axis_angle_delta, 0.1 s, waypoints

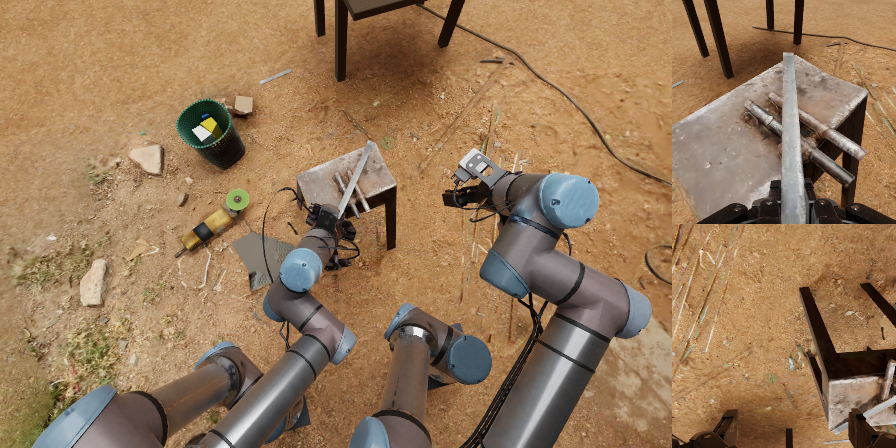R 370 -314 208, 48 -1 -88, -3 100 -2, 88. L 438 -35 33, 56 -40 -72, -59 -81 0, 20. Camera 128 50 930, 31 -8 -95, -25 -97 0

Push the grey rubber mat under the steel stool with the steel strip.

left position: 0.0 0.0 2.4; rotation: -0.23 0.03 -0.97 0.9; gripper: 0.0
